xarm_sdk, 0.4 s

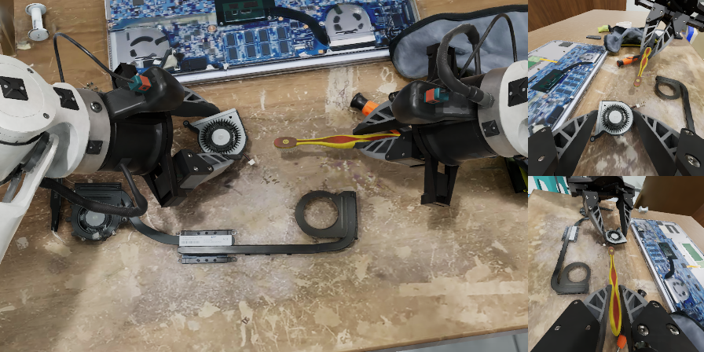R 443 -143 47, 30 61 -73, 95 -23 20, 12. L 482 5 27, 15 -74 -65, -98 -21 1, 53. Camera 106 19 790, 39 -7 -92, -17 -99 0
right.set_servo_cartesian([443.1, -143.4, 46.7, 164.5, -40.3, 86.5])
right.set_gripper_position(127)
left.set_servo_cartesian([482.4, 4.9, 27.1, 179.5, -49.1, -77.5])
left.set_gripper_position(543)

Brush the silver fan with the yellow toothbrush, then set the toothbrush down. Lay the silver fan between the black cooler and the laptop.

right.set_servo_cartesian([466.8, -110.5, 43.0, 164.7, -40.0, 87.2])
right.set_gripper_position(0)
left.set_servo_cartesian([488.5, 15.5, 13.8, 179.8, -49.2, -79.3])
left.set_gripper_position(376)
